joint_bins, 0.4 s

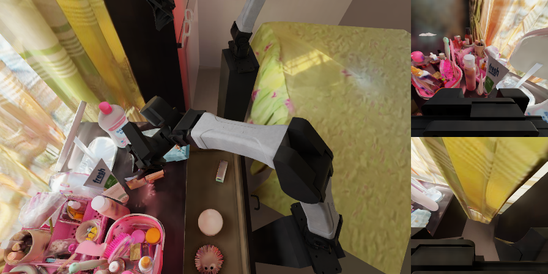R joints 0 73 72 -42 0 0, 335 -382 229, 73 1 -69, 1 -100 0, 74. L joints -42 122 96 -22 -56 -46, 465 130 124, 83 36 -42, 42 -91 5, 23. Camera 323 366 714, -10 -46 -88, -98 21 0

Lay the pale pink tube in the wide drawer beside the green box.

128 128 128 128 128 128 255 130 133 135 132 130 133 80
